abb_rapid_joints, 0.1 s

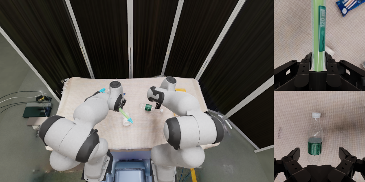R joints 8 -11 -2 -152 14 143 45, 418 -186 164, 2 15 -99, -100 9 -1, 85. L joints 6 -20 -29 -159 -15 140 -101, 348 111 159, 0 -1 -100, 72 -70 0, 25. Camera -174 -37 1191, 57 2 -82, 6 -100 2
T_ROB_R: MoveAbsJ [8.2,-10.8,-2.4,-152.1,13.9,142.6,45.1], vmax, fine, tool0;
T_ROB_R: g_MoveTo 85.0;
T_ROB_L: MoveAbsJ [5.6,-19.8,-29.4,-158.7,-15.5,140.2,-100.9], vmax, fine, tool0;
T_ROB_L: g_MoveTo 25.4;

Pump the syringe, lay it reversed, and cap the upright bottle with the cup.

T_ROB_R: MoveAbsJ [9.9,-5.3,-1.4,-149.8,18.1,146.1,46.3], vmax, fine, tool0;
T_ROB_L: MoveAbsJ [9.4,-20.2,-28.1,-159.0,-15.0,140.1,-105.1], vmax, fine, tool0;
T_ROB_L: g_MoveTo 0.0;
